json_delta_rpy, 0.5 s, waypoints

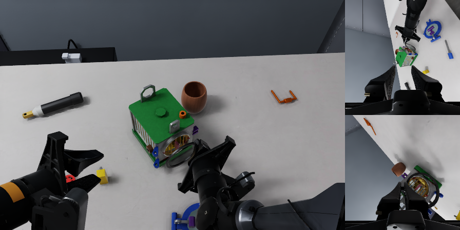R 337 -76 107, 90 -3 -43, -31 65 -70, 7. L 217 134 268, 60 -59 -54, -51 24 -83, 40. Camera -8 16 719, 59 -4 -81, -6 -100 0

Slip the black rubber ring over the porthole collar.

{"right": {"position": {"x": 17.5, "y": 6.3, "z": -1.9}, "rotation": {"roll": 0.1, "pitch": -1.3, "yaw": -0.4}, "grip": 0.00}, "left": {"position": {"x": 0.0, "y": -0.2, "z": 0.1}, "grip": 0.41}}
